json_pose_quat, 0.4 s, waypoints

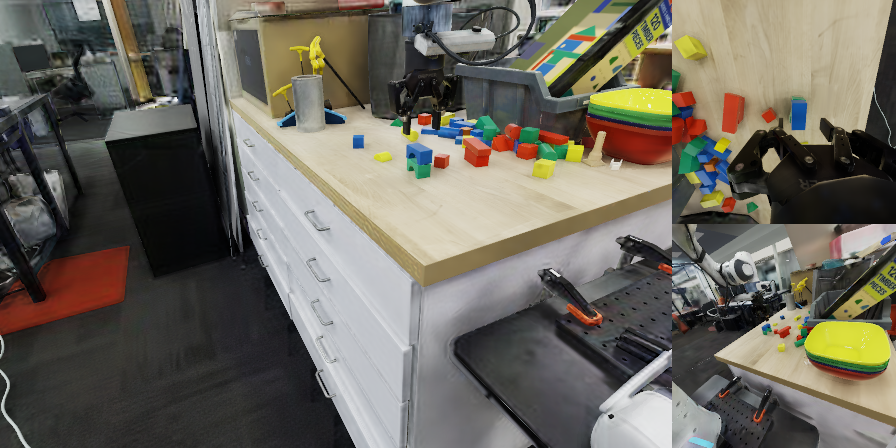R 534 98 99, 0 0 -100, 10 99 0, 63. Camera -94 569 306, 81 -34 -48, -42 -90 -6
{"arm": {"position": [0.534, 0.098, 0.099], "rotation": [0.000, 0.052, 0.999, -0.002], "gripper": 0.063}}

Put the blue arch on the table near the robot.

{"arm": {"position": [0.537, 0.099, 0.050], "rotation": [0.000, 0.048, 0.999, -0.001], "gripper": 0.064}}
